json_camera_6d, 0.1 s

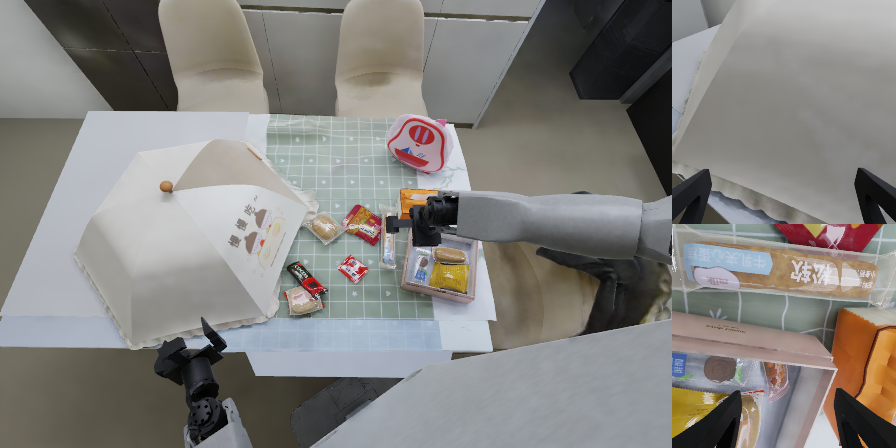R 228 22 929, -4 24 97, -1 -97 24, 57. L -345 251 761, -52 -56 65, 84 -50 24, 89. Base. Head -32 64. Camera 964, 0 -43 -90
{"right": {"position": [0.228, 0.022, 0.929], "rotation": [-0.999, 0.004, -0.039, -0.013, -0.970, 0.243], "gripper": 0.057}, "left": {"position": [-0.345, 0.251, 0.761], "rotation": [-0.189, -0.664, -0.723, 0.835, -0.496, 0.237], "gripper": 0.089}, "base": [0.000, 0.000, 0.000], "head": [-0.553, 1.122]}

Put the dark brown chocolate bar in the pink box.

{"right": {"position": [0.198, 0.042, 0.928], "rotation": [-0.998, -0.053, -0.033, 0.043, -0.963, 0.267], "gripper": 0.058}, "left": {"position": [-0.345, 0.251, 0.761], "rotation": [-0.190, -0.664, -0.723, 0.835, -0.496, 0.237], "gripper": 0.089}, "base": [0.000, 0.000, 0.000], "head": [-0.551, 1.123]}
